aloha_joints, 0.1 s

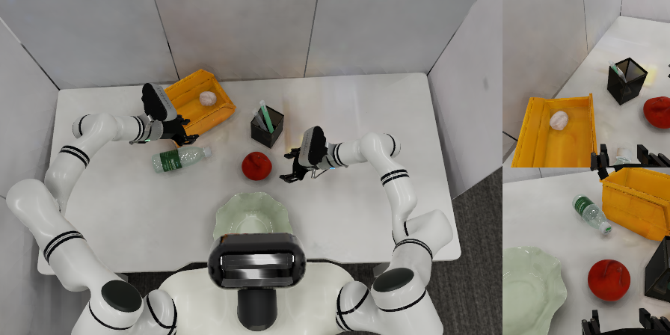R joints 35 104 -95 -59 -108 -71 109, 399 -103 88, 16 60 -79, 97 -26 0, 58. L joints -50 -74 133 57 67 48 -121, 487 164 169, 33 -51 -80, -88 -47 -6, 44. Camera -37 1 1313, 34 0 -94, -4 -100 -1
[-0.866, -1.292, 2.325, 0.999, 1.163, 0.840, -2.106, 0.75, 0.607, 1.807, -1.659, -1.027, -1.882, -1.235, 1.906, 0.99]

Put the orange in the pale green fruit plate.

[-0.829, -1.302, 2.392, 1.170, 1.224, 0.750, -2.207, 1.00, 0.607, 1.807, -1.659, -1.027, -1.882, -1.235, 1.906, 1.00]
